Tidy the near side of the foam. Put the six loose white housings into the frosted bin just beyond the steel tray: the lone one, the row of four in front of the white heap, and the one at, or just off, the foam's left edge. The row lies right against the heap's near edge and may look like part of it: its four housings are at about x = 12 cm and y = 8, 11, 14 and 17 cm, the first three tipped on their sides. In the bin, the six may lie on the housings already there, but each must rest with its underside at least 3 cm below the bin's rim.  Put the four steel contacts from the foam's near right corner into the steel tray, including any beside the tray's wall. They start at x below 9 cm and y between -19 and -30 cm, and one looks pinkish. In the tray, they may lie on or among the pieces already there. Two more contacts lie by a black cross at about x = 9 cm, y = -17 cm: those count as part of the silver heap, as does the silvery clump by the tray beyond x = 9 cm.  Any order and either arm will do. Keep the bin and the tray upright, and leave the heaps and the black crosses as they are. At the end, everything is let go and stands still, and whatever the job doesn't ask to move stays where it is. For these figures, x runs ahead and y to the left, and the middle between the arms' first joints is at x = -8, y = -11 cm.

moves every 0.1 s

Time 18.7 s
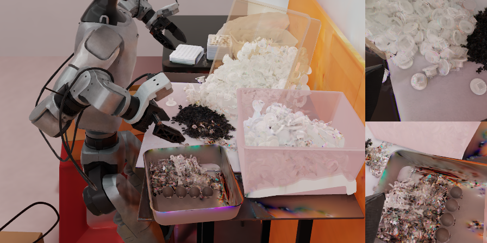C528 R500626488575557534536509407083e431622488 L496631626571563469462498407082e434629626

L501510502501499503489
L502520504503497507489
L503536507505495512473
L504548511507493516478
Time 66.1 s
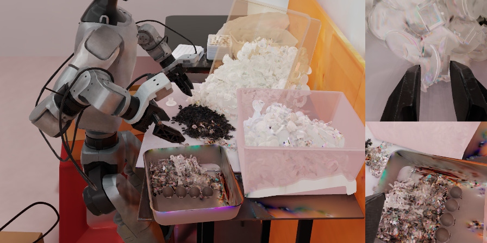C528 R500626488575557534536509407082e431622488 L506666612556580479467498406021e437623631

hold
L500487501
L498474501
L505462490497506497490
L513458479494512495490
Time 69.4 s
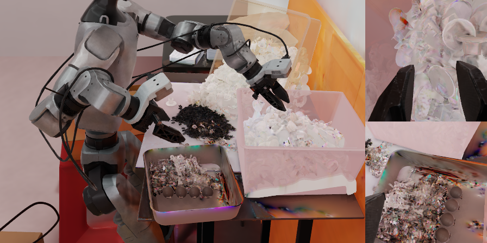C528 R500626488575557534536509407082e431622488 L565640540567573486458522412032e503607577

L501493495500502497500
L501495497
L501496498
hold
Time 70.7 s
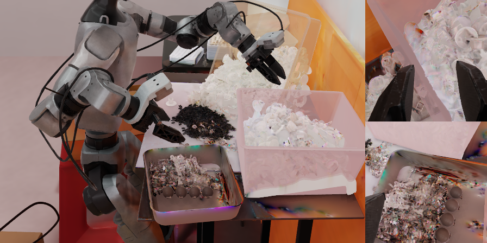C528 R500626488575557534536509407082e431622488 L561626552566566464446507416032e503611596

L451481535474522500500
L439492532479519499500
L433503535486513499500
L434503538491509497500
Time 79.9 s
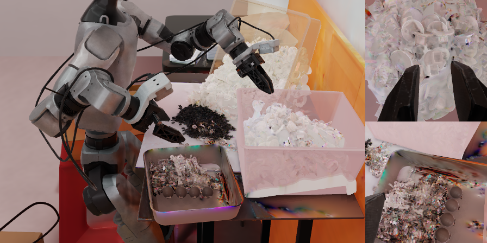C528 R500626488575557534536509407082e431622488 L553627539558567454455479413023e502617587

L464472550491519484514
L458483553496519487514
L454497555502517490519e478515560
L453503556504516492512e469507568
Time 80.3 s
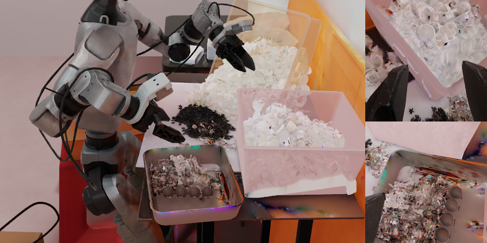C528 R500626488575557534536509407082e431622488 L540623560557557442437485424044e495624607

L452508554505515493518
L454507551504515493512
L465506548505510493514
L474502546505507492508
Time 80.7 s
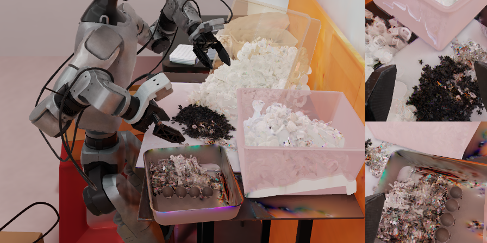C528 R500626488575557534536509407082e431622488 L525628576549559436425492434062e480625626

L484497532502505493508e450484532
L492494525501502493500
L499492512499501494500
L503494508500499497500
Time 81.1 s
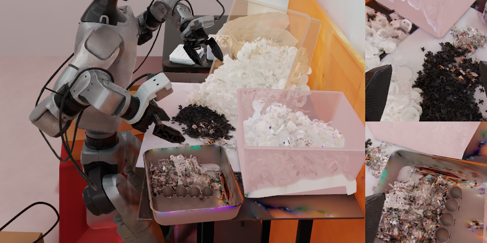C528 R500626488575557534536509407082e431622488 L519628584549557434421497439069e466622634

L504497507
L503500507500497500500
L502502507500497501500
L503501507500496500500
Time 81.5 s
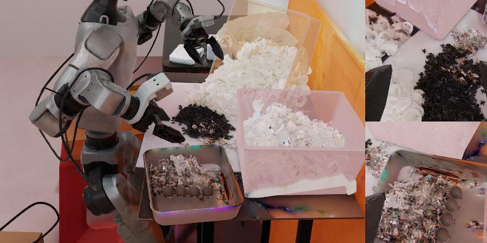C528 R500626488575557534536509407082e431622488 L519627584549557434421498439069e465621634

L503500506
L502501505
L501501503
hold
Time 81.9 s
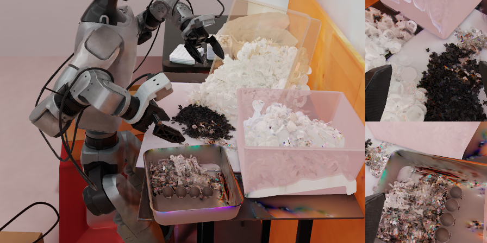C528 R500626488575557534536509407082e431621488 L520627586551557435422498437069e465621635

hold
hold
R500504507497495503500
R499508514494490505500
R498514526489482510500
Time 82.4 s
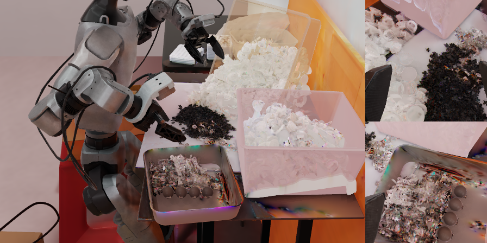C528 R500628491570561537543506410082e432620487 L520627586551557435422498437069e465621635

R498517532486478513500
R497520538485474515500
R496523538485474515500
R494524537485473516500
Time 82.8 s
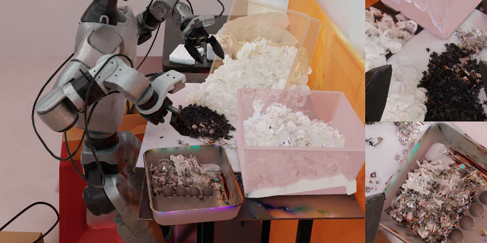C528 R500634505545579541569499427082e439612480 L520627586551557435422498437069e465621635

R491526537485473517500e543469480
R486528534485473519491e549465485
R481530533486473520491
R478531530486474520487
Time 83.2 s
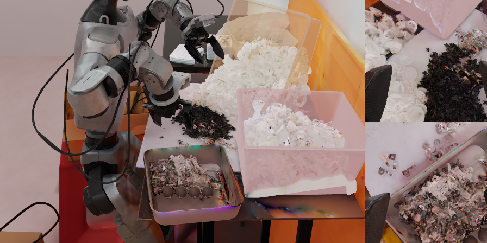C528 R499642518519592534590497456073e459602476 L520627586551557435422498437069e465621635

R473535527484475522491
R467537521483477524489e571509523
R467535513481479524493e563502529
R472526502484486519494
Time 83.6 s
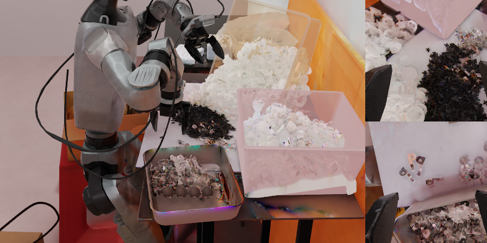C528 R493652528494598519598509484060e483602483 L520627586551557435422498437069e465621635

R479519502489490515500
R488510499494495508500
R496503500497498503500
hold
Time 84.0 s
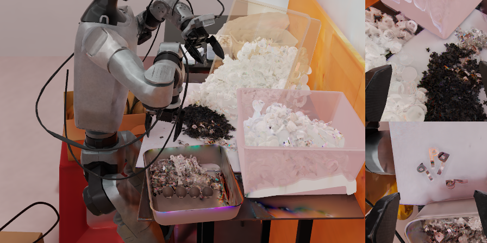C528 R488656528484598511598517489058e488603487 L520627586551557435422498437069e465621635

hold
R501499501
R502499501
hold
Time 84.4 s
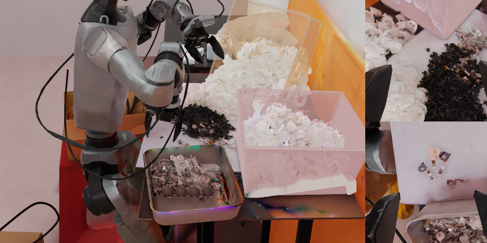C528 R488656528483598511598518489058e489603487 L520627586551557435422498437069e465621635

hold
hold
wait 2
R500503505503493498500
R498506510506487497500
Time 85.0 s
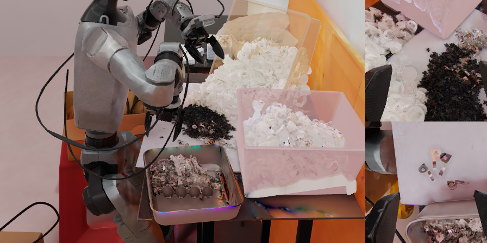C528 R488656529483598512598518493058e489603487 L520627586551557435422498437069e465621635

R497512518511477494500
R495516522513471493500
R496517517515467492471
R495516510515466493471
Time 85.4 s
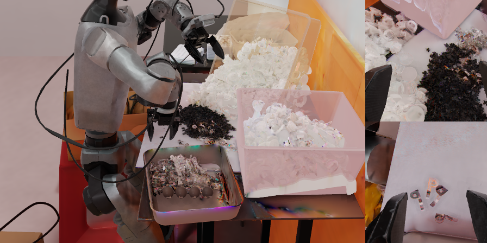C528 R486661535485597521596509526039e487601486 L520627586551557435422498437069e465621635

R495512503512472494470
R496509502509479496484
R496505501505488498492
R496502501502494500500
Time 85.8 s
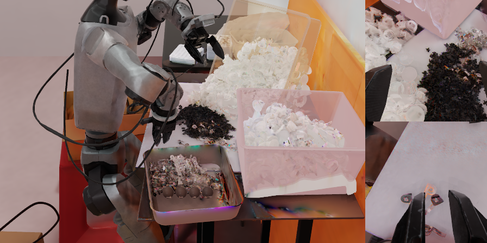C528 R485663536485595527588501547016e484599483 L520627586551557435422498437069e465621635

R497500501
R497500501
R498500501
R498500501
